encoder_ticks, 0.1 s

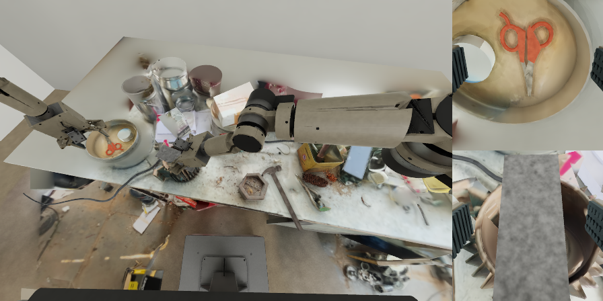R joints 21 115 149 46 -75 20 0, 515 170 134, 24 67 -71, 94 -34 0, 70. L joints -27 52 -20 -76 109 -105 -74, 575 482 113, 16 14 -98, -65 76 0, 75. Base. Head 0 62. Camera 303 2 572, 47 0 -88, 2 -100 1
2286,3361,3745,2573,1190,2281,2052,70,1742,2645,1818,1189,3283,852,1212,75,0,0,2048,2047,2754

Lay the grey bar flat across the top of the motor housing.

2359,3313,3742,2667,1193,2273,2098,75,1742,2645,1818,1189,3283,852,1212,75,0,0,2048,2048,2754
